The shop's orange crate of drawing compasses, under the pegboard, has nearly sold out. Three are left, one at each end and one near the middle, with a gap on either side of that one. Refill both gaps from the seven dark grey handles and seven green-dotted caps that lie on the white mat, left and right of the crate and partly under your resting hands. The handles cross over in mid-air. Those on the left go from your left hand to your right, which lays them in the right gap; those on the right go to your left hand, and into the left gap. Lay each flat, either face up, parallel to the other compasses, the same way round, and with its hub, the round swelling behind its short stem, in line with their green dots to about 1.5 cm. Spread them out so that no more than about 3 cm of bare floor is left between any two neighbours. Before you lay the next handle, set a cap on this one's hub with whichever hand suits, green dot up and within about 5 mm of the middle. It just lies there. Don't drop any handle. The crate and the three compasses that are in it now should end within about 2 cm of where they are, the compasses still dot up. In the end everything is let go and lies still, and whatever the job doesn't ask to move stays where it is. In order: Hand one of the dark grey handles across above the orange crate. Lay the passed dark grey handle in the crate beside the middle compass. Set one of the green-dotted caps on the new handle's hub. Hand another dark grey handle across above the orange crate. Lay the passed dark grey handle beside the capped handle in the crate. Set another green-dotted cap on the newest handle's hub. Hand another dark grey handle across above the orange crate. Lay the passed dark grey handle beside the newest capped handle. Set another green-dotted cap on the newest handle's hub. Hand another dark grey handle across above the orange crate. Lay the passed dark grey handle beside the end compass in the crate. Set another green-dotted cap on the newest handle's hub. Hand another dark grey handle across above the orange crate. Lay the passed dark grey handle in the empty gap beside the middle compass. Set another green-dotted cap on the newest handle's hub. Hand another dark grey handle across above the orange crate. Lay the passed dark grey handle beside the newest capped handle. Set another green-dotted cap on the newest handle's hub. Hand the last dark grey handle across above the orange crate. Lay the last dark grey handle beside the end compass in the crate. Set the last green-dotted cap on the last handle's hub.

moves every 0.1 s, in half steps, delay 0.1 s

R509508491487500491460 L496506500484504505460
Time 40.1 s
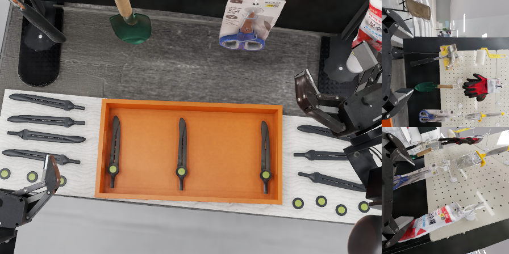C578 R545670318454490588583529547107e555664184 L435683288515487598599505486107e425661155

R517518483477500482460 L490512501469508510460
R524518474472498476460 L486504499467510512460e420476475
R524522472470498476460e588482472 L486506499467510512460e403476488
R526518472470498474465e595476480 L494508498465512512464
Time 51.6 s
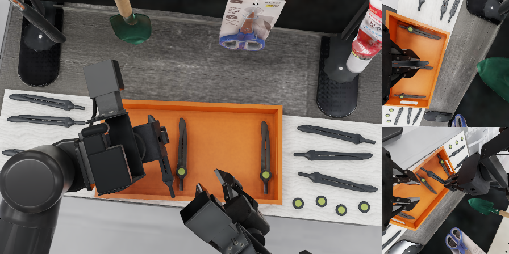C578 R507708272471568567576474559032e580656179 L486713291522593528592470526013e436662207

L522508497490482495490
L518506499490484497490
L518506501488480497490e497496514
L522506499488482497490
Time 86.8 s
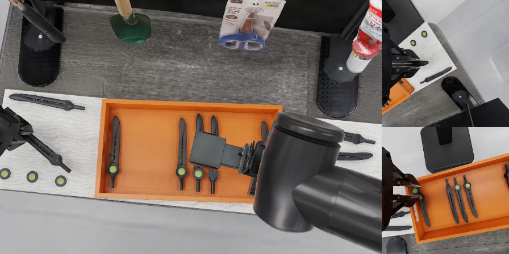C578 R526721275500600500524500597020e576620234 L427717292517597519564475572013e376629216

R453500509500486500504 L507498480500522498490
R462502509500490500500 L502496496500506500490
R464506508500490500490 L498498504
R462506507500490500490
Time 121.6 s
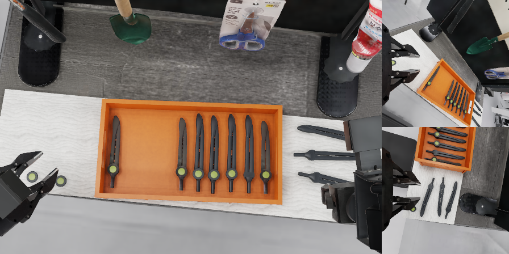C578 R565719268499598518599499511030e595642194 L439708279539569561566526429030e365614209

R544500491490498499500e523468518
R534506492490498499500e519470519
R533514490488498497500
R534512494490498497500
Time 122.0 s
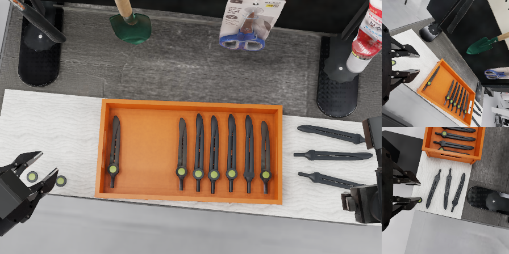C578 R572721266499600509599500512030e598637198 L439708279539569561566526429030e365614209

R524510494492498499500
R514506497e511478513
R510506497496500498500e513478513
R518506497
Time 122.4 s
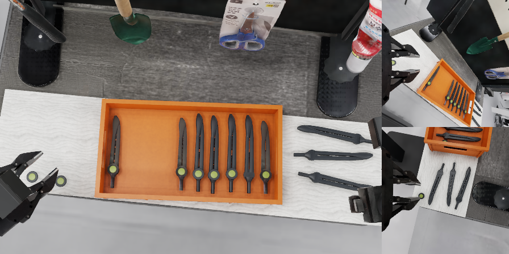C578 R575723264499600504599500513030e598635201 L439708279539569561566526429030e365614209

R518506499496500498500
R516508495494498500500
R512508497494498500500
R506506500
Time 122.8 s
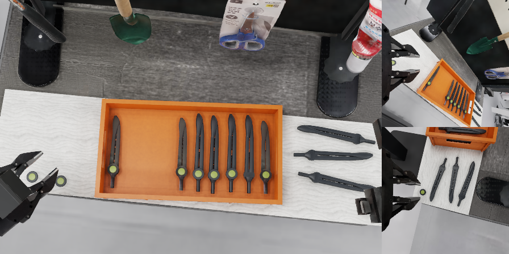C578 R578725264500600501599500514030e599633203 L439708279539569561566526429030e365614209

Re507486510
Re509486507
R510498499
R506498502
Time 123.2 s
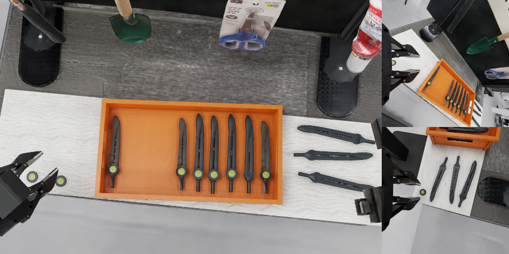C578 R578725264500600500599500514030e599632204 L439708279539569561566526429030e365614209

hold
hold
hold
R500518500
R502536500
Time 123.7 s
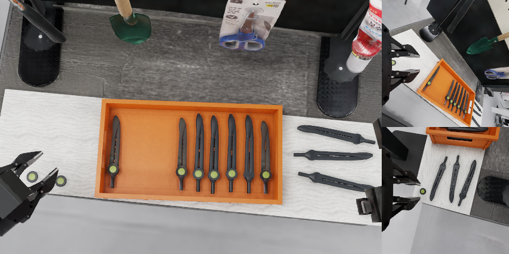C578 R579726264500600501599500514030e599632204 L439708279539569561566526429030e365614209

R498544498
R496540498
R496532498
R496526498
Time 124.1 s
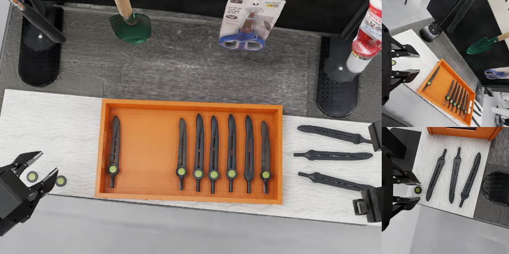C578 R579734264500600500599500514030e597634205 L439708279539569561566526429030e365614209

R496518500
R496514500
R498508500500500500482
R498502500500500500482
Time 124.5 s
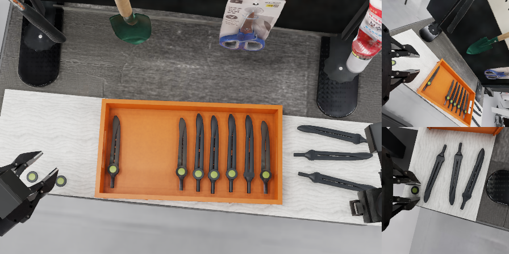C578 R579736264500600500599500514026e596635206 L439708279539569561566526429030e365614209

R494502500500500500487
R494504498500500500493
R494504498500500500493
R494504498500500500493
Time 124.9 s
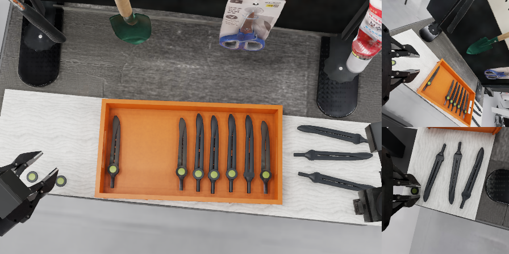C578 R579736264501600500599499514020e596634206 L439708279539569561566526429030e365614209

R494488498
R494474498
R500454502500492502490
R504444502500486500490e526466502
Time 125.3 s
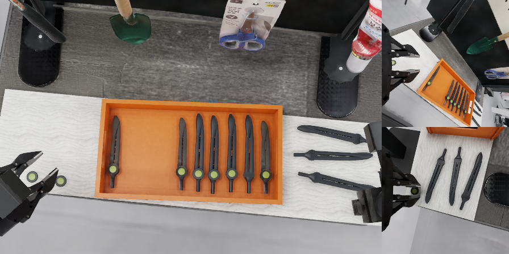C578 R578732263500600499599500516020e597633206 L439708279539569561566526429030e365614209

R489440511502478500490
R475446514502470498490
R451464519502468500490
R439480520502468500490
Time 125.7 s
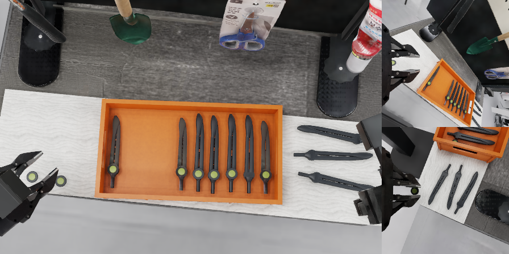C578 R574722265500600500594500534020e599628209 L439708279539569561566526429030e365614209

R429492521500466500490e477488546
R427496523500466500490e473484550
R434494526502466500490
R432494527502466502490
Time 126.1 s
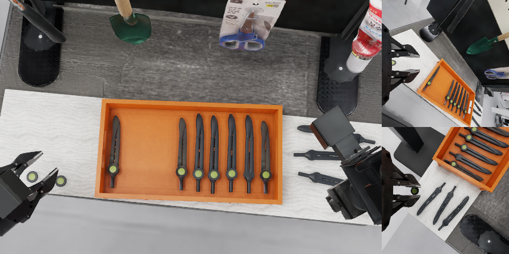C578 R560721268500600499584500554020e594627217 L439708279539569561566526429030e365614209

R429496523502466500490
R427496521502466500490
R427498519500466500490
R429498521500468500490e457476549
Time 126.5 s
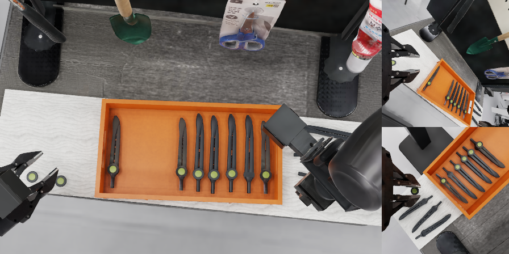C578 R547721272500600499569500572020e587625225 L439708279539569561566526429030e365614209

R429498523502468500490e455472549
R441496524502468498490
R461496517502480500490
R467500514502484500490
